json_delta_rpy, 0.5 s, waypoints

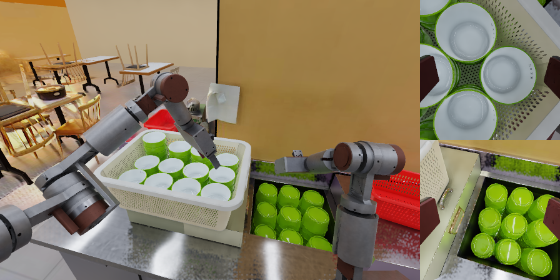R 614 -285 311, 73 0 -68, 1 -100 0, 84. L 627 -2 344, 11 -43 -90, -86 -49 13, 84. Base. Camera 53 3 751, 87 -1 -50, -1 -100 0

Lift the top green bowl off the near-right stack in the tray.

{"right": {"position": {"x": 0.0, "y": 0.0, "z": -0.1}}, "left": {"position": {"x": 0.1, "y": 0.3, "z": 0.3}}, "base": {"forward": 8.3, "left": 2.4, "turn_left": 0.0}}
